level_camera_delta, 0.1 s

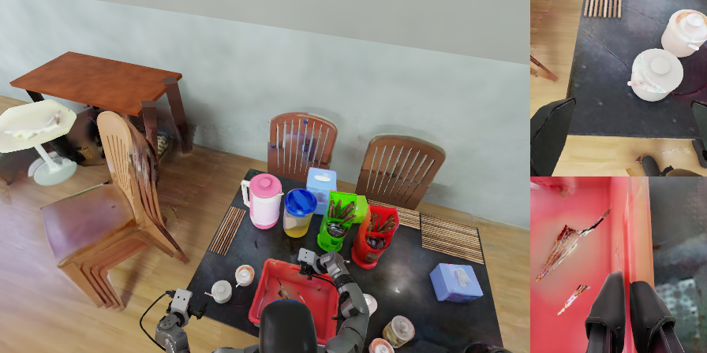R 166 1063 459, -61 78 8, 27 11 96, 3. L -221 1002 329, 27 60 75, 95 -4 -32, 82. Camera 1151, 2 74 67, 100 -2 0

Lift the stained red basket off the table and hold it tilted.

R498499499500499500497 L500500500
